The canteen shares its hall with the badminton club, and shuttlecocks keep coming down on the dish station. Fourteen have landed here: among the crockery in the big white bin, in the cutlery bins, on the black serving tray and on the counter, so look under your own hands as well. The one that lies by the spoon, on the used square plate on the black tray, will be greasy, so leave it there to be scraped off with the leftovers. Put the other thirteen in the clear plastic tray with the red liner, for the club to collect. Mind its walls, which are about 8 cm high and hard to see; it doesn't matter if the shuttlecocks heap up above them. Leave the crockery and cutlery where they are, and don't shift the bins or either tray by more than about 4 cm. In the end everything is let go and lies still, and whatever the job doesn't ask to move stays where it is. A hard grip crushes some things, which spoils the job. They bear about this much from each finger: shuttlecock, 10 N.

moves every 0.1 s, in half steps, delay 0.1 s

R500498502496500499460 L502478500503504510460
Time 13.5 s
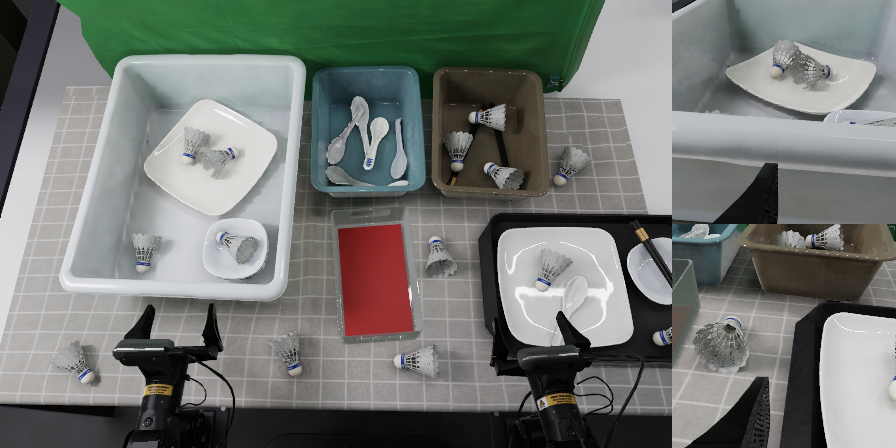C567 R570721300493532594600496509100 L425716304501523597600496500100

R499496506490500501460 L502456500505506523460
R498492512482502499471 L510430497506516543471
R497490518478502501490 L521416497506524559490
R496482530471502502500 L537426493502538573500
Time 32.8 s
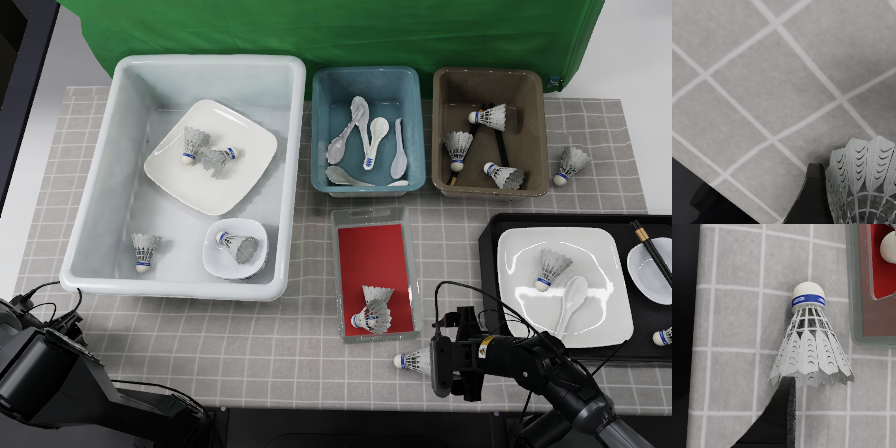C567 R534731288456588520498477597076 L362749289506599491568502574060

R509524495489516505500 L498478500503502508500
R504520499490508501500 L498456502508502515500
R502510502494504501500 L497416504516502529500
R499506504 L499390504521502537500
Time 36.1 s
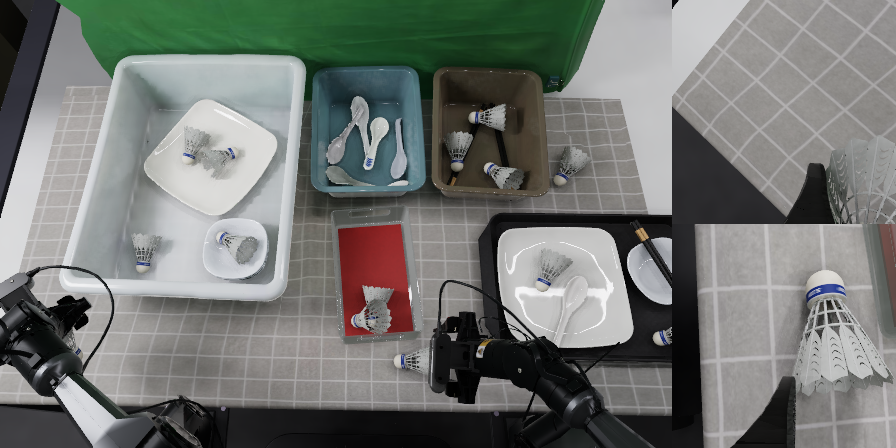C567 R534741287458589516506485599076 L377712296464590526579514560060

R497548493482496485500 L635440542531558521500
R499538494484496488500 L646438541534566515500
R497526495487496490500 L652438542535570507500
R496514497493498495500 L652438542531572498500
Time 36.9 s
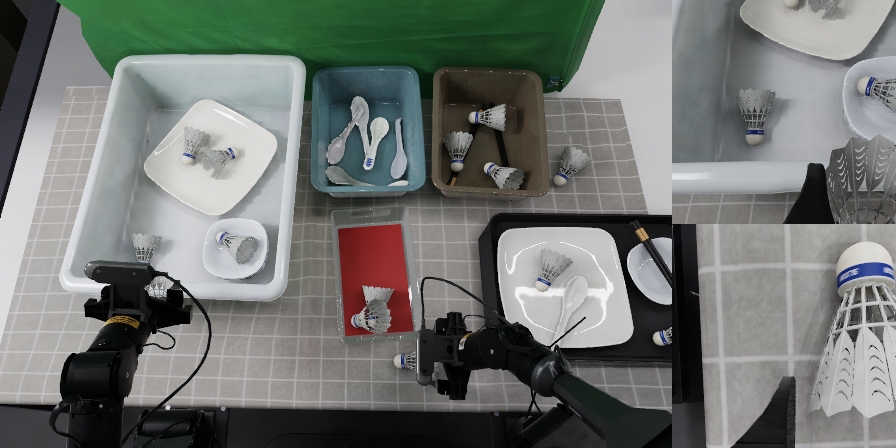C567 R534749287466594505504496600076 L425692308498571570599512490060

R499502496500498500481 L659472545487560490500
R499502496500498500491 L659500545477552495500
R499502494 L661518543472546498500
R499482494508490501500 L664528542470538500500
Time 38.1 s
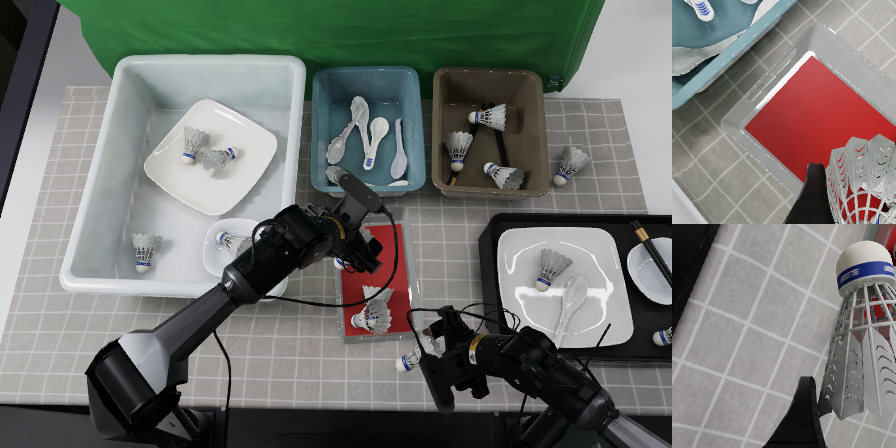C567 R531721287464590523457462582060 L505706330532590530572498430060

R513478496509488491500 L519630507471490520500
R512494498503496492500 L496620501473490520500
R509498495 L488610500475490519500
R508498497 L486598498479492517500
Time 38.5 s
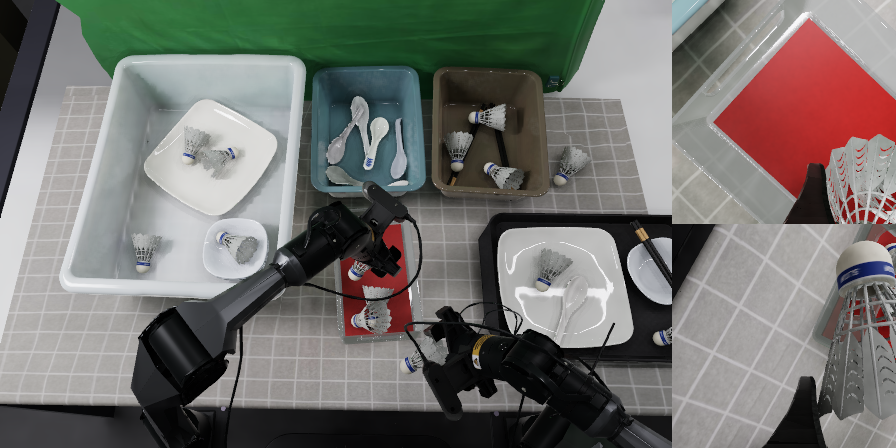C567 R532718287465590524452460578060 L508726331520596518573498432060

R508500497 L486586500482492516500
R508500497 L488566500486494510500
R508500497 L488552500489494508500
R508500497 L492532501491494505500
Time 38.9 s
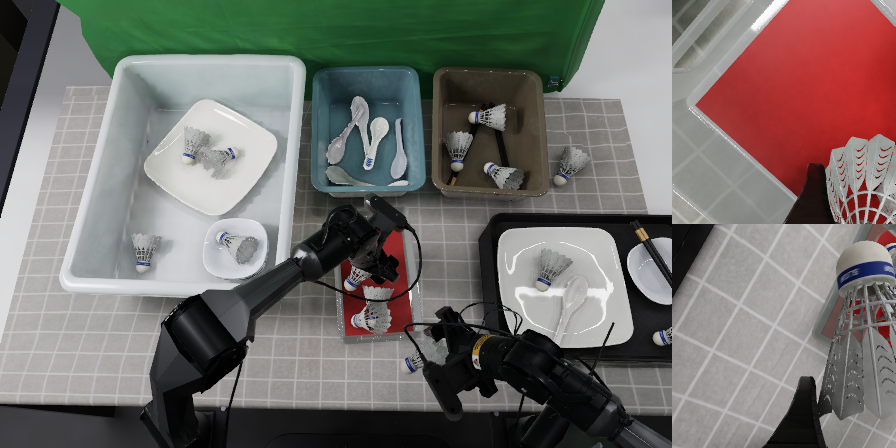C567 R532718287465590524451460578060 L506737330512599512574499433060

R508500497 L495520503494494501500
R508500497 L497512504496496499500
R508500497 L498510502
R507500497 L500510502496496499518
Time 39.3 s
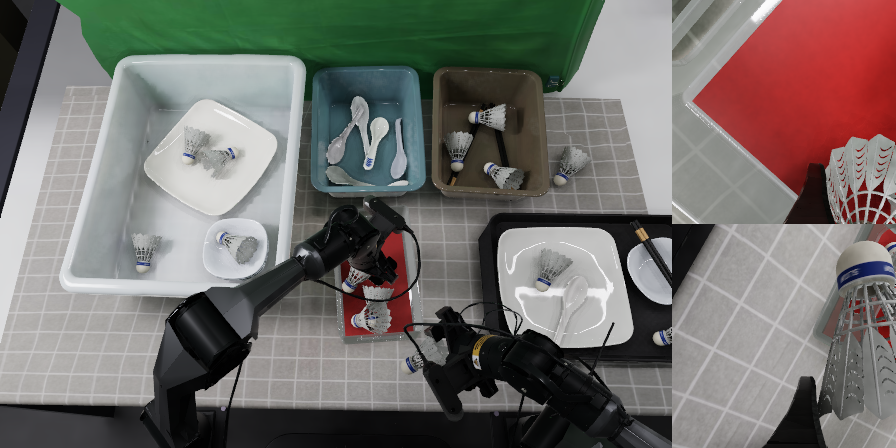C567 R532718287466591524451461578060 L505739330511599511575499434060

R505498497 L500510502496496499518
L500508502496496499510
L500508502
L500508502
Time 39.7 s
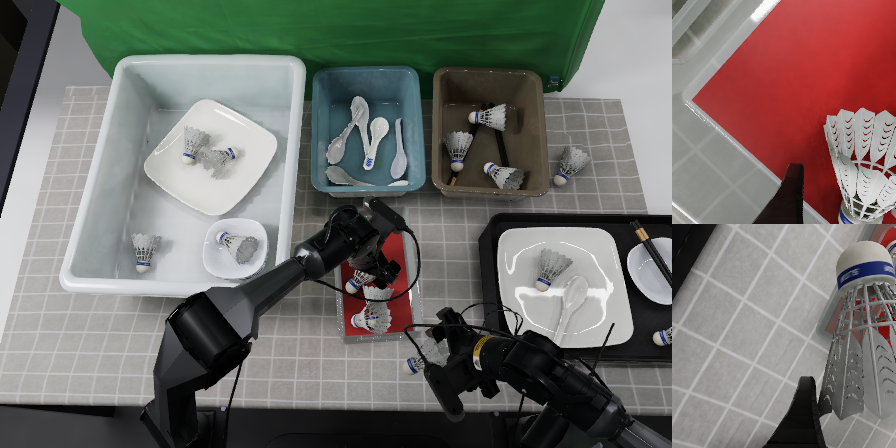C567 R533718287466591524450461578060 L505739330511599511575499434078

L500508502
L500508502
L499506504
hold
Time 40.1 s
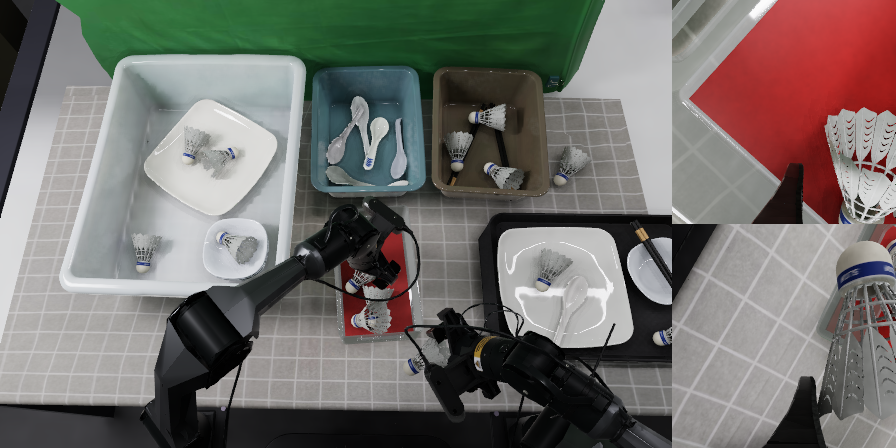C567 R533718287466591525451461578060 L505740330511599509575498434078

hold
L502498502
L502496502
L502498502
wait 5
L500476500505498497500
L498456498507500493500
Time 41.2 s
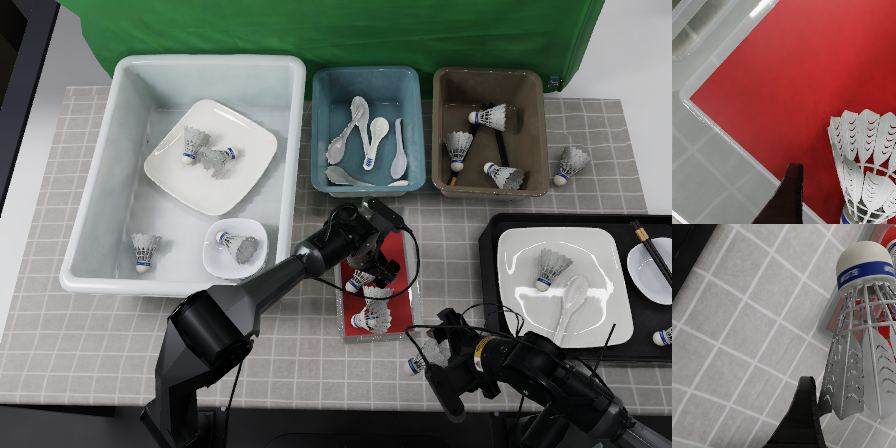C567 R533718287466591525451461578060 L505740330511599509576497435078

L494418497512492486500
L488390496517486480500
L462378497516460476500
L435378501512436475500
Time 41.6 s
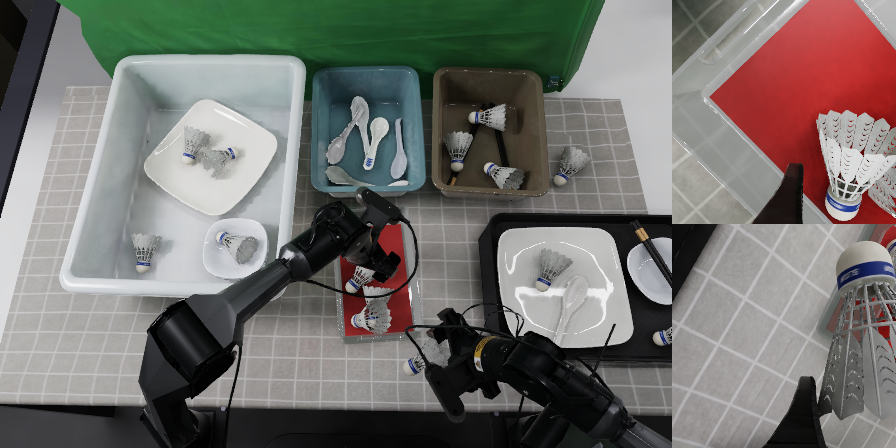C567 R533718287466591525451461578060 L504724330521596518581494442078

R486496514501496496500 L406400509503416476500
R474494529501494492500 L389422514501408478500
R452488552505486482500 L383444515497406479500
R437488570506478473500 L385456514497406481500
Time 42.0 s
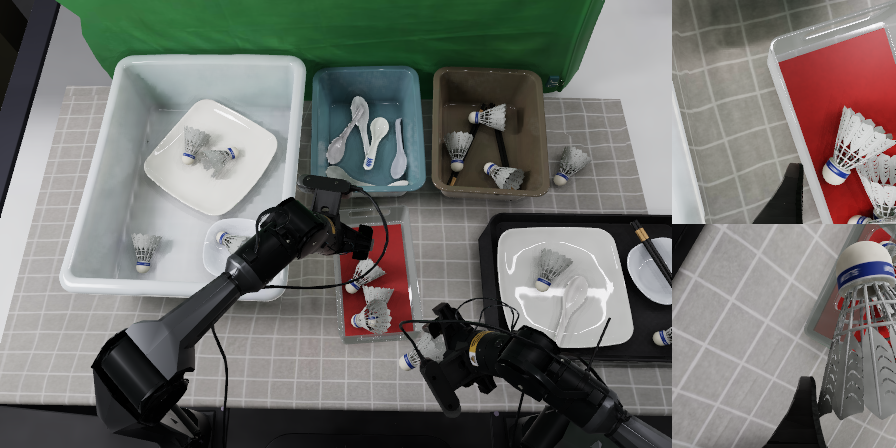C567 R529716291468591525448461576060 L488709333522593531597481488078

R418484589515468464500 L385474514494406483500
R409482602522460461500 L385490514492406485500
R406484606528460460500 L383512513490406488500
R408486606530460458500 L385526512487408492500
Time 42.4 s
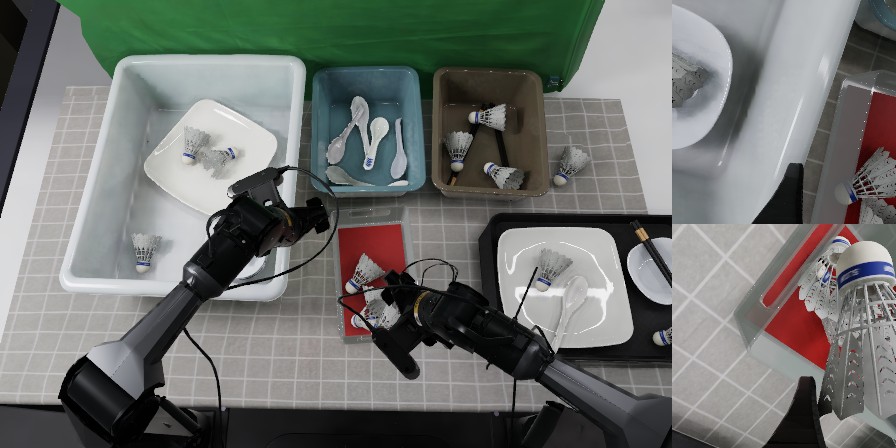C567 R513712307482594530427466560060 L470706336513593536587472541078

R422518590523466455500 L391536511486414496500
R439548576515470452500 L398542508486422500500
R465576549502482458500 L412552508485436504500
R482588530495490467500 L426566506481446507500
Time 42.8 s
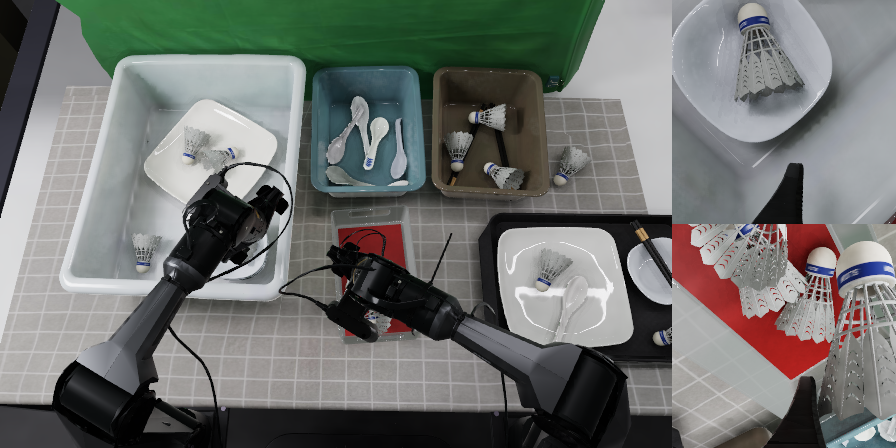C567 R500718321498592538412480544060 L453712338499595532558475578078

R492580515491496477500 L449572503478466511500
R495570507491496480500 L464572501478480511500
R497554506492498485500 L476558499482492512500
R499544506494498487500 L482548497486496510500
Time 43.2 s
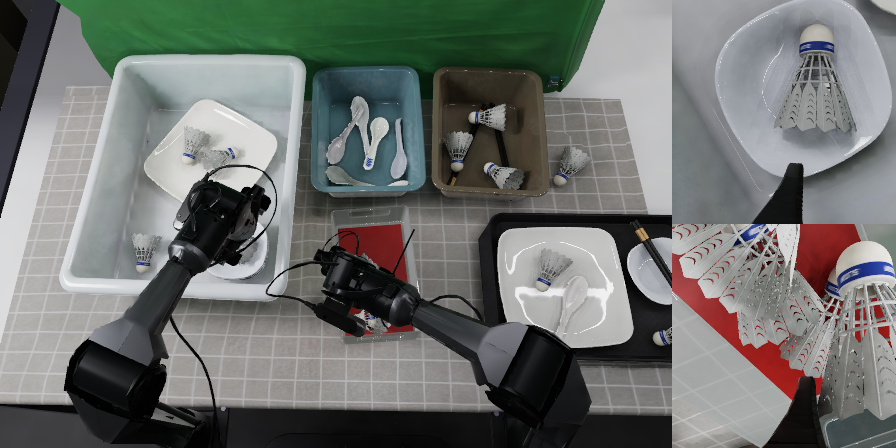C567 R499728322507594534410491543060 L448721340493597522546484588078

R501528504497498492500 L486530496491498507500
R504516503499498494500 L488518496495500505500
R504508501 L490510497
R504508501 L493508495
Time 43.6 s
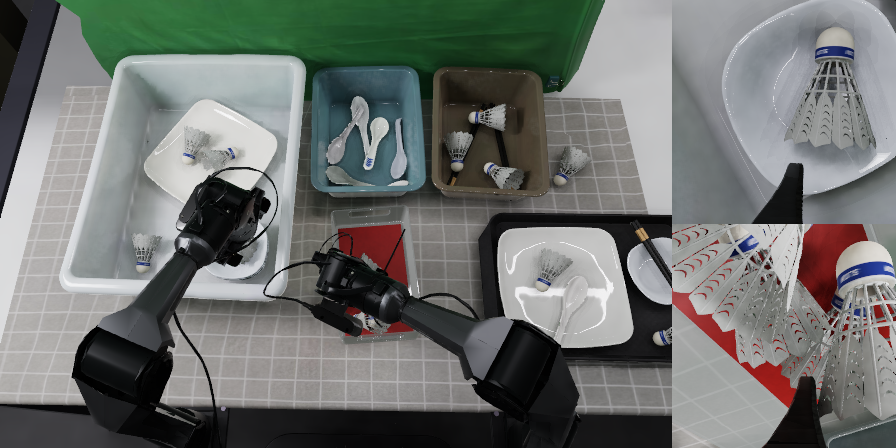C567 R499732323510594533410494543060 L447725340491598518544488589078

R504508501498498498518 L493508495
R504508501498498498518 L493508495
R504508501498498498510 L493508495
R504508501 L493508495
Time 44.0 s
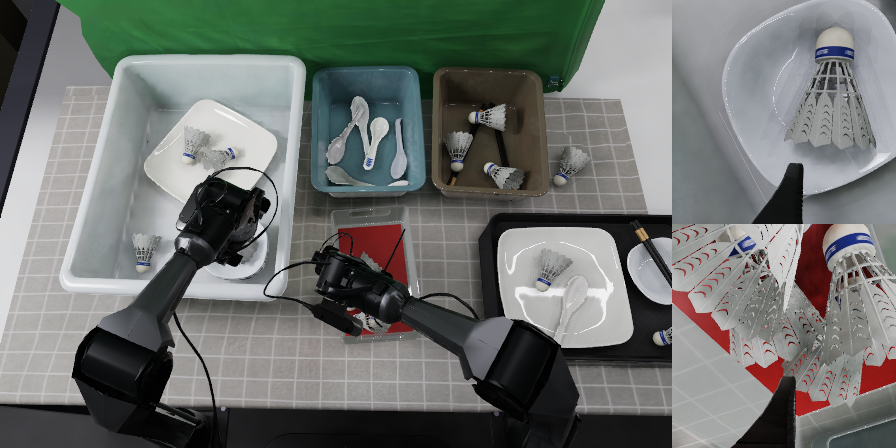C567 R499732323510594533410494543077 L447725339490598517544489589078

R502508498 L494506497
R502508498 L496504499
R502508498
R502508498
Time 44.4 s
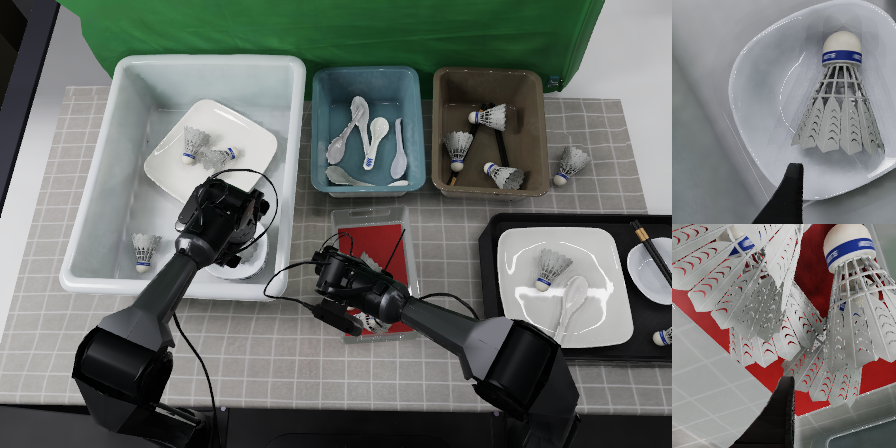C567 R499732323510594533410494543077 L446726339489598517545490589078

R502508498
R502508498
R502508498
R502506500
R500504500
hold
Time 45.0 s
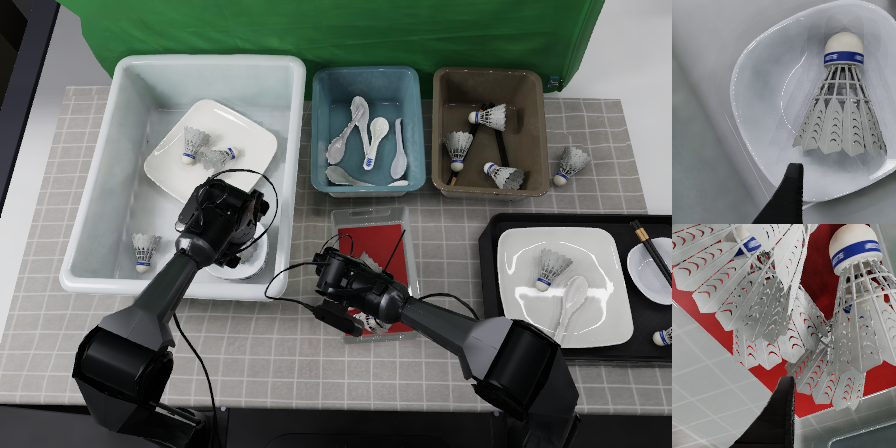C567 R499733322510594532409495542077 L446726339489598517545490589078

hold
R519494511500512502500 L499516494493512503500
R538484520501522506500 L495530489487524508500
R570468536502546514500 L495550489482522510500
R592452548505564523500 L499560494478516509500
R607442554506582531500 L500558498481508507500
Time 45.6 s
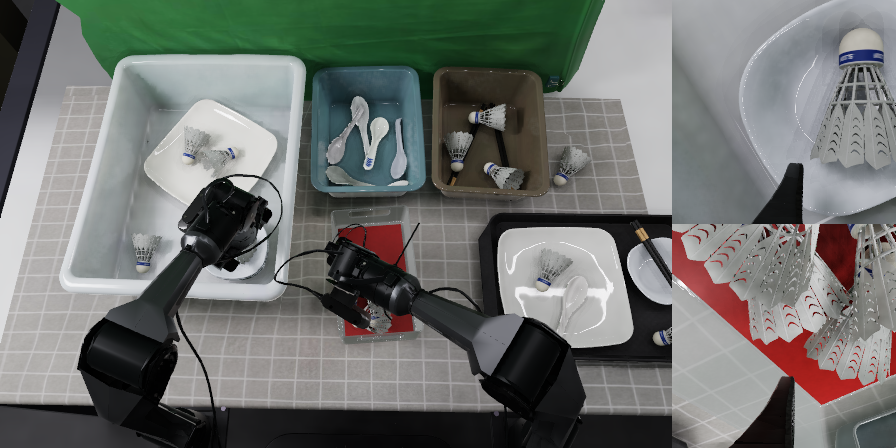C567 R508729328511594532419490558077 L445733337485599508553501585078

R613438555507592535500 L500550500485504506500
R612440552509596538500 L502536502490504503500
R608444550509598538500 L503526505494502501500
R605446545509598538500 L505512507
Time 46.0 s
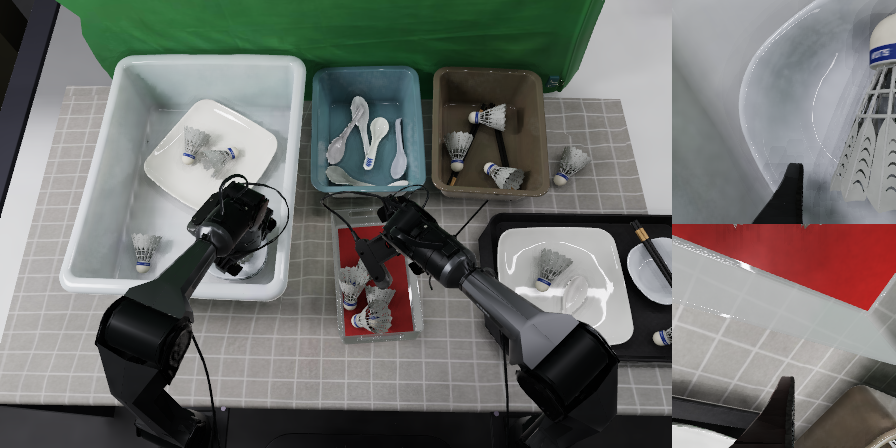C567 R527720339509594532462474589077 L445741336482598499554510583078

R601446545508598540500 L505504509
R596444546512598542500 L505498509
R594442548514598542500 L505498509
R594450548512598540500 L505498509502502498482
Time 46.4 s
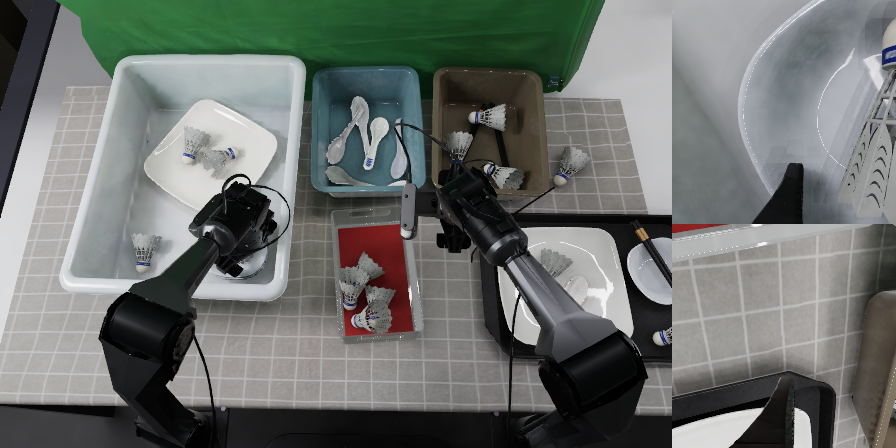C567 R545713347508594532520467592077 L444742336482598499554511583078

R594456548512598540500 L505498509502502498482
R598474548508600540500 L505498509502502498491
R600494551503600539500 L505496509
R601514555501600538500 L509476509511502495500
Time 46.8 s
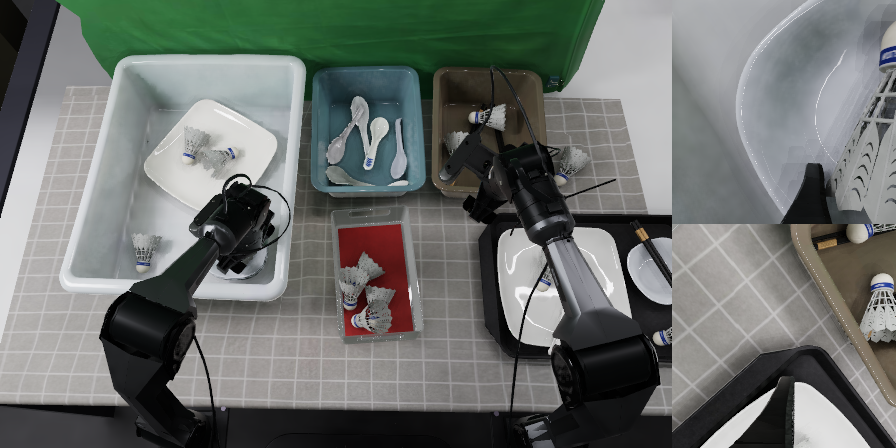C567 R562708356507594533571472564077 L444742336482598498555512583061

R603526555499600538500 L509456509515502494500
R609530558501600538500 L511422510526502490500
R613530559501598538500 L513394508535502485500
R620532564505598537500 L516378504539502481500
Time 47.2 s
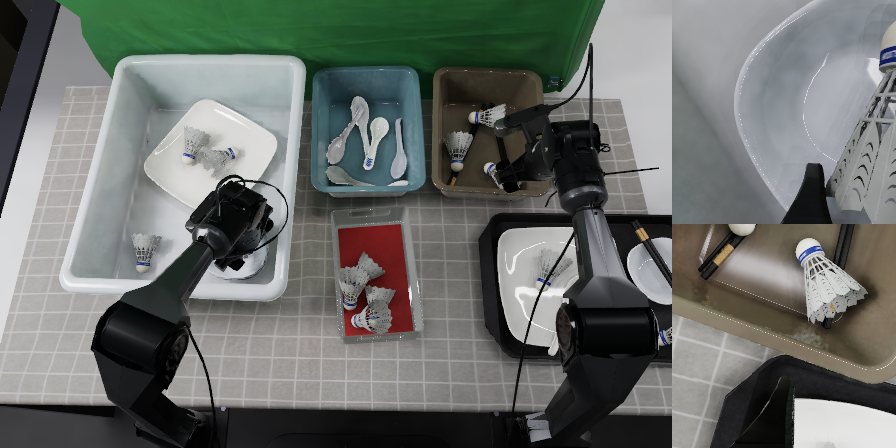C567 R581714366506596529598489515077 L445733338486599509555500583061

R626534567507596537500 L518374501541502480500
R622534564509588534500 L518392499535502481500
R615534561510578530500 L520410499529502480500
R592542552506564525500 L518442501518502486500
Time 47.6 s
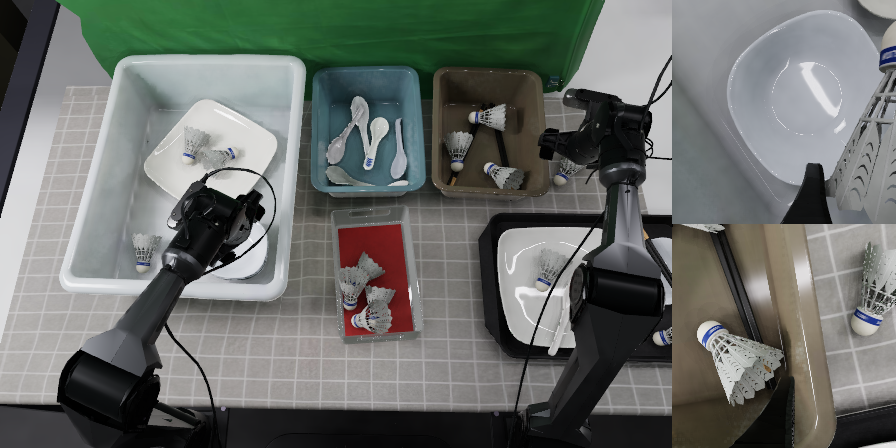C567 R602722377505596529593506465077 L446716338494596528555480581061

R572550545505552523500 L516466502512502490500
R544556531500532516500 L512480502507502493500
R525556522496518512500 L512484502507502495500
R510544516495508507500 L510484501507502495500
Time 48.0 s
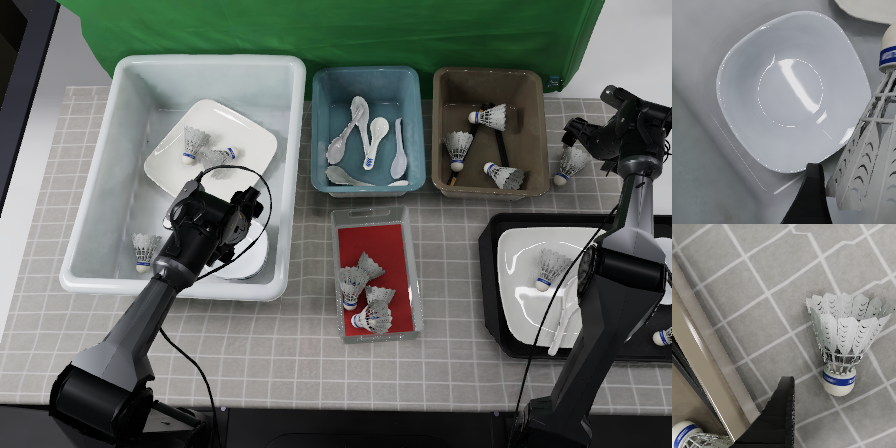C567 R612733382503596528583513445077 L447713338496595531554476580061

R505532511497504506500 L510484501505500495500
R503512505 L510486501505500495500
L510486499505500495500
R501490504 L508486501505500497500
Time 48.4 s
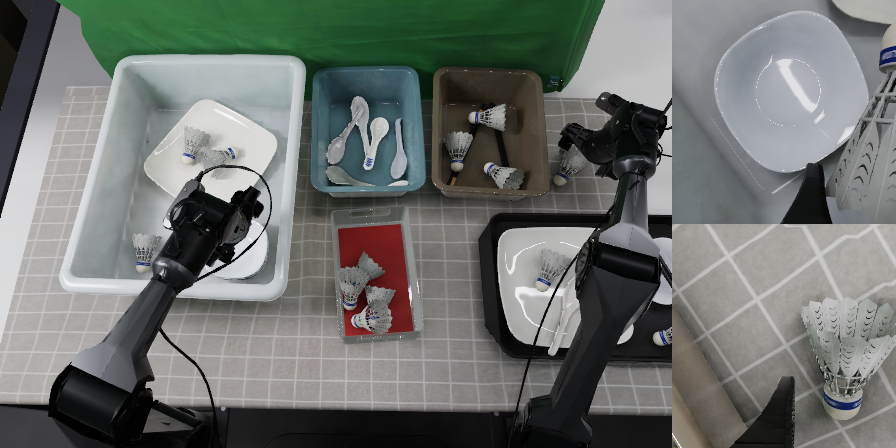C567 R612738383502597525582513445077 L447713338496595531554476580061

R502490502 L510486501505502497500
R502490502 L510486499505502495500
R502492502 L508486501505502495500
R502492502 L508486501505500495500
R502492502 L508486501505500497500
R502492502 L508486501505500497500
R502492502 L508486501505500495500
R502492500 L508486501505500495500
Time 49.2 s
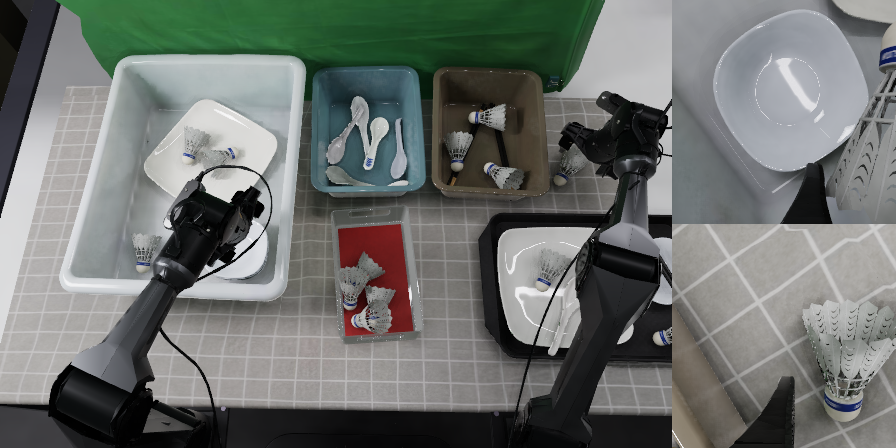C567 R612737384501597526582514445077 L448713338496595531555476580061

R500496500 L508486501505500497500
R500496500 L508486501505500497500
L508486501505500495500
L508486501505500495500
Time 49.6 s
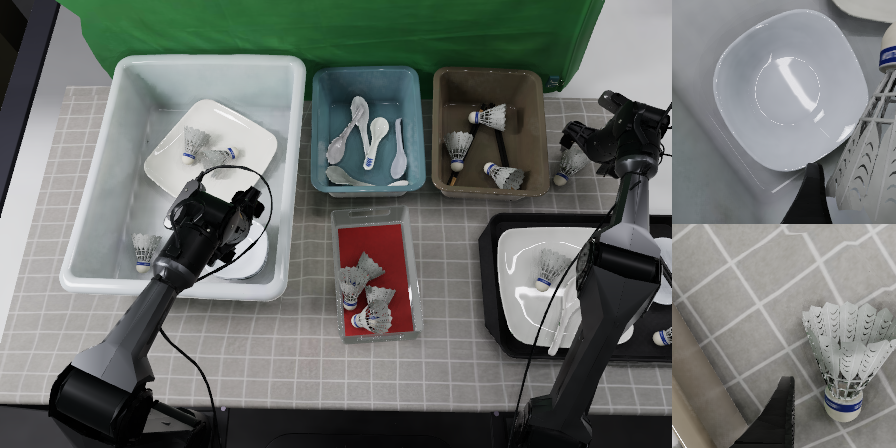C567 R612737384501596526582514444077 L448713338496595531555476580061

L508486501505500497500
L508486501505500497500
L508486501505500495500
L508486501505500495500
L508486501505500497500
L506486501505500497500
L506486501505500495500
L506486501505500495500
L506486501505500497500
L506486501505500497500
R505508509502500498500 L516468498509506493500
R507514519504500499500 L527450496515512492500
R514524532508500497500 L559436496519534493500
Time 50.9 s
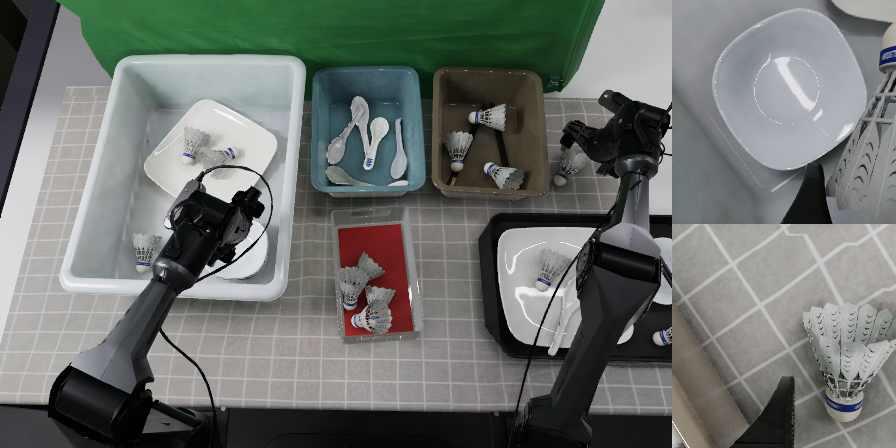C567 R613737384501596526582515444077 L449711338498594533556474579061

R516530543511500495500 L589432499521552495500
R516534541511498495500 L621444503518574501500
R511538534508498497500 L641458504516586504500
R508534525 L647488507511592510500
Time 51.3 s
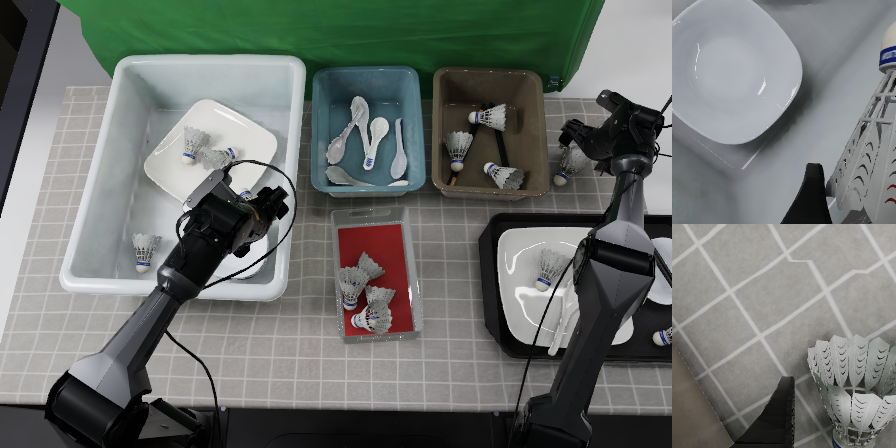C567 R615744389502596529581516444077 L465703338510591540580469551061

R505532519502498498500 L647512505506594515500
R504524515 L643542504503594519500
R502518512 L641560504501594520500
R501510508 L633574503499588518500
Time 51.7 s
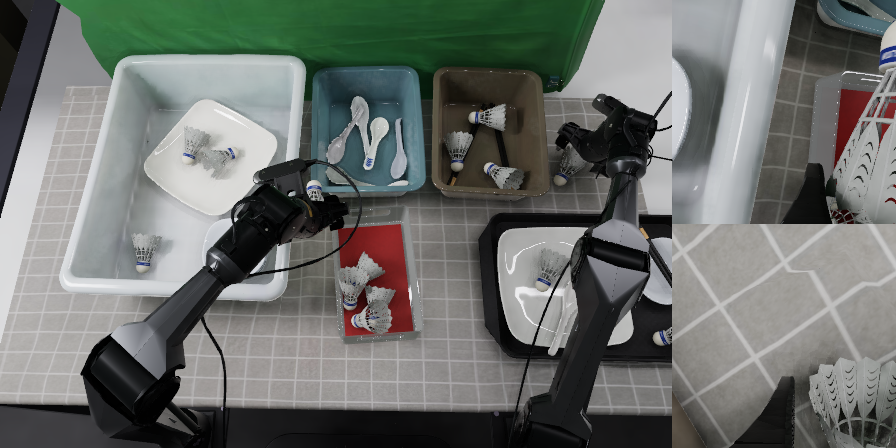C567 R615748390501596529581516444077 L485709339518593533597478509061

R501504510 L627580502498582516500
R501500510 L603584501496566514500
R501500508 L583588500494552511500
R501500508505498497481 L557584500493532509500
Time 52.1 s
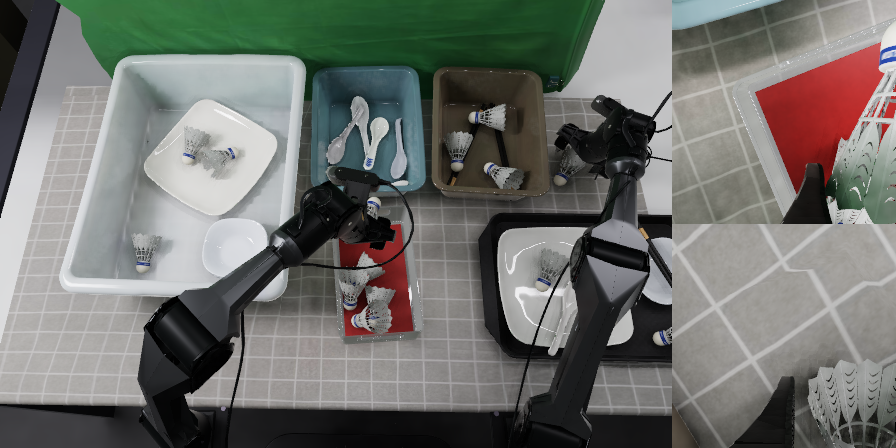C567 R615749391501596528581516444077 L503725340518596520594490467061

R501500508505498497481 L542578500491518507500
R501502508502498498490 L531562498491508505500
R499500506 L526552500492504503500
R500482502505498497500 L524536499494504501500
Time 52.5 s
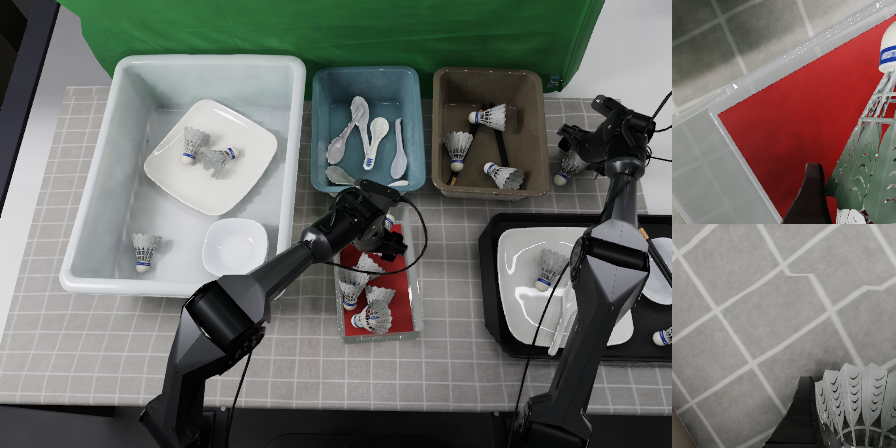C567 R615749391502596530581516444061 L508742340511599512591494458061

R499464496505498497500 L520524499
R499430492509498495500 L519508497
R499400492515498494500 L517498496
R496384485517498492500 L517492496
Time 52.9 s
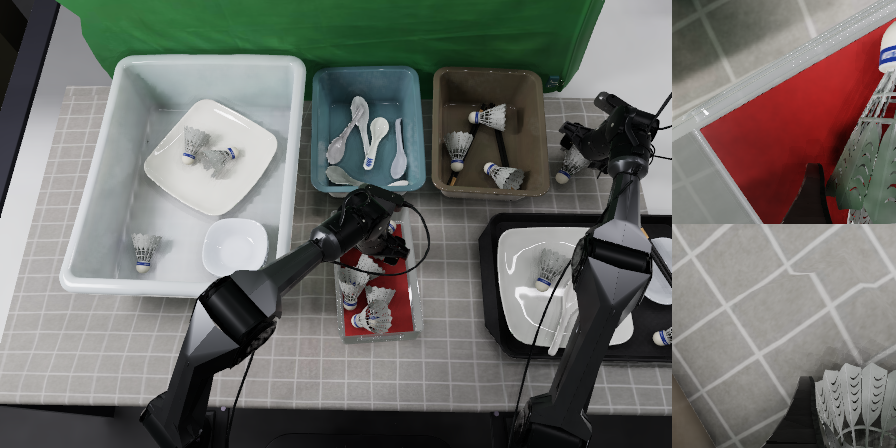C567 R615741390503595532581517444060 L509746340510599509590495457061

R495380481518498490500 L516490498
R487402480515496492500 L514490498501500494517
R482422481511496492500 L514492498501500496517
R485456490507496493500 L514492498501500496509
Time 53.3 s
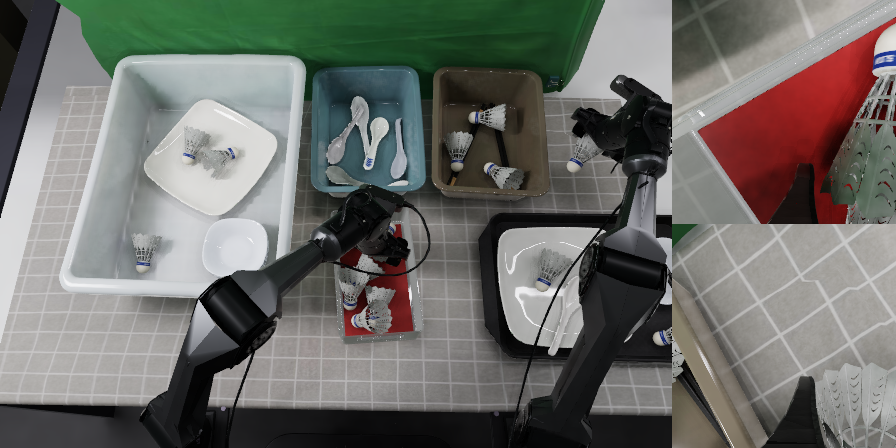C567 R613724386505592539582519446060 L509746340510599510590495457077

R490478499505496495500 L514490498
R495492503503496496500 L513490496
R497494506 L513490496
R497494506503498496500 L511490495
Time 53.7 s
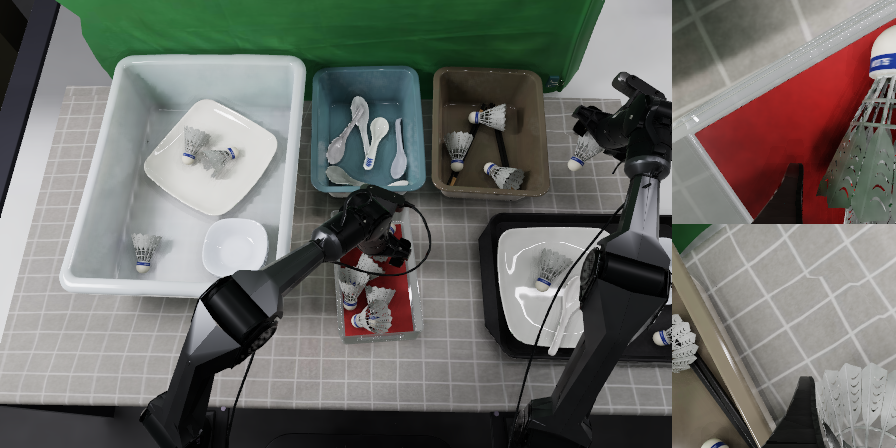C567 R612722386505592540582519446060 L509746340510599510590495457078

R497494506503496496500 L510490497
R497494506 L510490497
R497494506 L510490497
R497496504 L510490497
R497496504 L510490497
R497496504 L508492497
R497496504 L507494497
R497496504 L504494499
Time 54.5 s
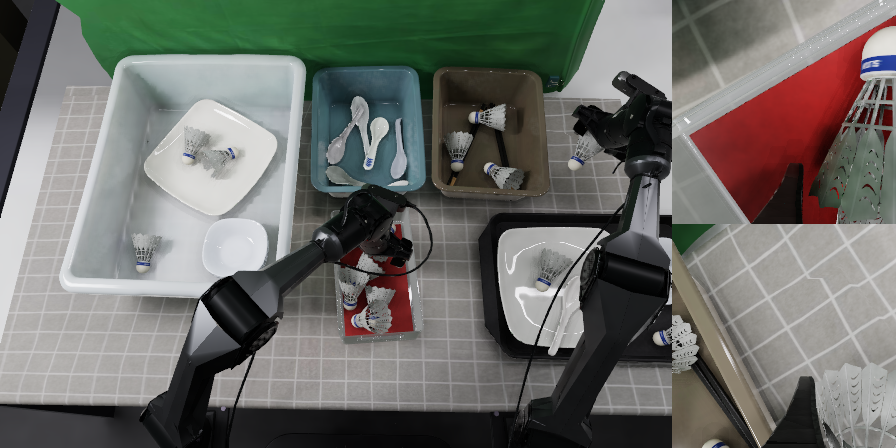C567 R612722386505591540582519446060 L510746339511599510590495457078

R497496504 L504494499
R497496504 L504494499
R497496504 L502496498
R497496504 L502496498
R497498504 L502496498
R499498504 L502496498
R499498504 L502496498
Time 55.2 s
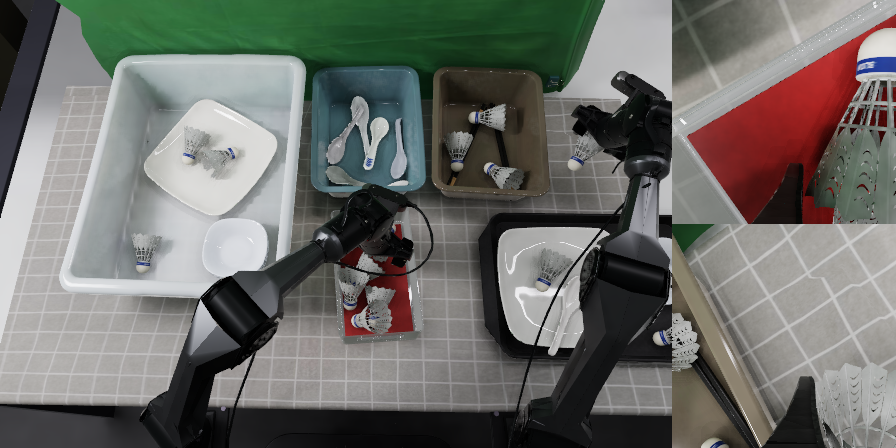C567 R612722386505591540583519447060 L510745340511599510590494457078

R502498502 L500496498
R502498502
R502498502
R502498502
R502498502
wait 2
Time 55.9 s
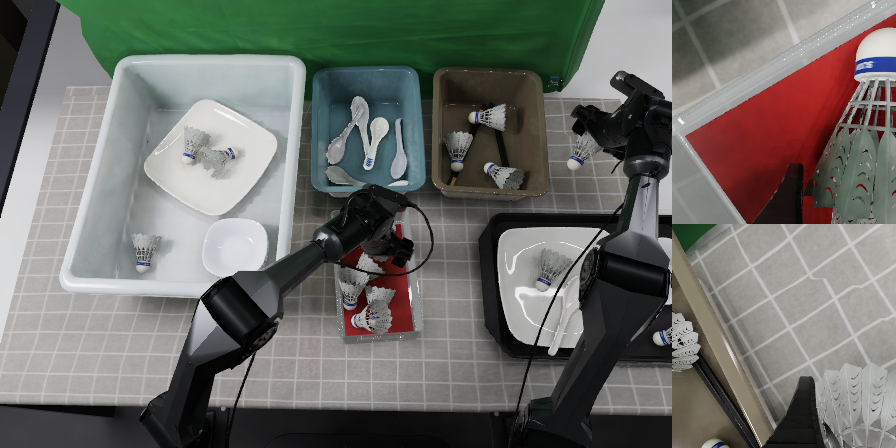C567 R612722386505591541583519448060 L511745339511599510590494457078

hold
hold
hold
hold
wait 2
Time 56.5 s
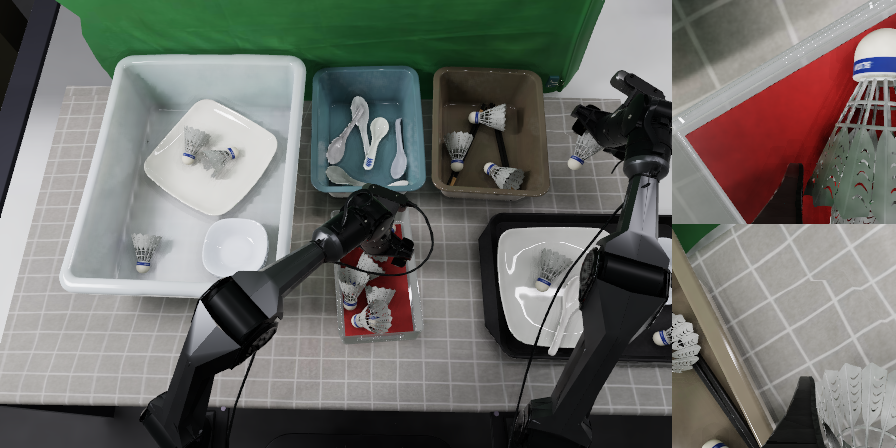C567 R612722386506591541583518448060 L511745339512599510590494457078

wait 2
R481492493500496498500 L500484498503500496500
R462484486500490498500 L498466498505500495500
R430470478503478494500 L496438497509500491500
R407458472505466493500 L495420495512500488500
R384450465510454487500 L489396494518504486500
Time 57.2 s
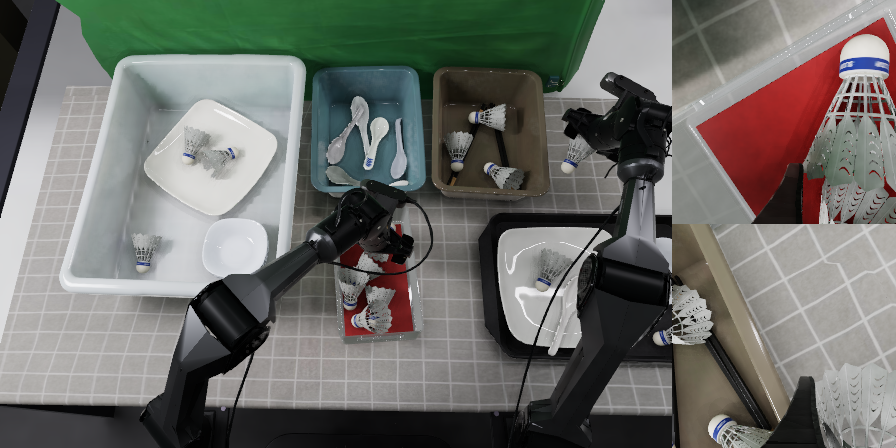C567 R603717382504591542589516457060 L510736339516598515590491457078

R369444459514446484500 L485382494522506485500
R359440457521440483500 L454388497523504491500
R357438457525436481500 L425400501523500497500
R357440457529432478500 L392428509518494505500
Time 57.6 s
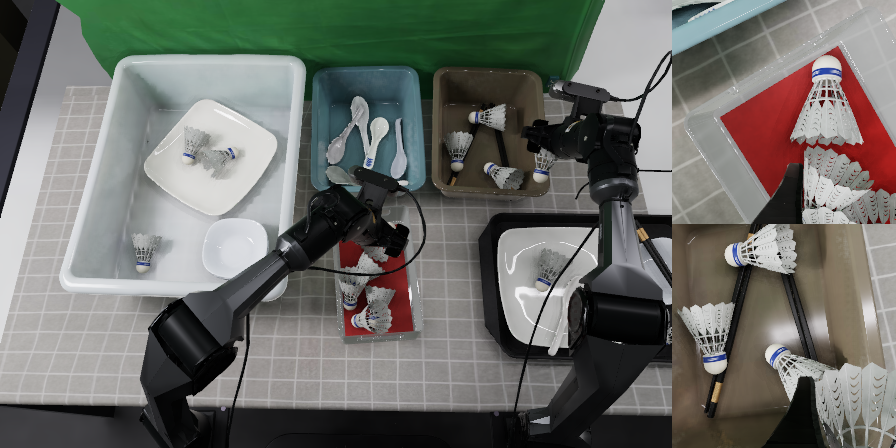C567 R580707375498586551599508491060 L506715337525593526588489454078

R355444457533430479500 L368448515515488510500
R351464456534428477500 L358462518514486514500
R349482456530426476500 L356468518514484516500
R349512454523426477500 L354468517514484516500
